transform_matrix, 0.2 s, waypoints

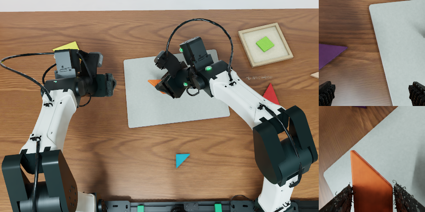R 391 52 117, 17 68 -71, 83 -49 -26, 33. L 394 239 123, 48 -26 -84, -13 -97 22, 63. Camera 31 35 895, 34 3 -94, 0 -100 -3
right matrix: 0.525 0.833 0.173 0.391 0.547 -0.487 0.681 0.052 0.652 -0.263 -0.711 0.117; gripper: 0.033
left matrix: 0.867 -0.135 0.480 0.394 -0.006 -0.966 -0.259 0.239 0.499 0.222 -0.838 0.123; gripper: 0.063

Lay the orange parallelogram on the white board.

right matrix: 0.348 0.925 0.154 0.407 0.708 -0.367 0.603 0.061 0.614 -0.101 -0.783 0.106; gripper: 0.023
left matrix: 0.888 -0.235 0.395 0.414 -0.195 -0.971 -0.140 0.268 0.417 0.047 -0.908 0.107; gripper: 0.064
